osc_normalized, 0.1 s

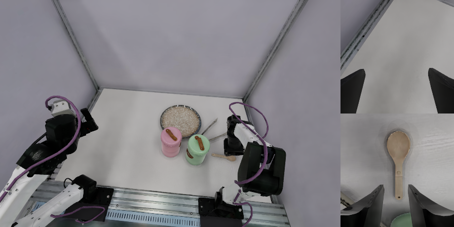R 261 -368 67, -4 -35 -94, -99 12 0, 35. L 226 337 297, 85 41 -32, 45 -89 7, 89. Camera -113 -68 834, 62 4 -78, 9 -100 2

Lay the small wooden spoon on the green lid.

[0.002, 0.000, 0.000, 0.000, 0.000, 0.000, 0.19, 0.000, 0.000, 0.000, 0.000, 0.000, 0.000, -1.00]
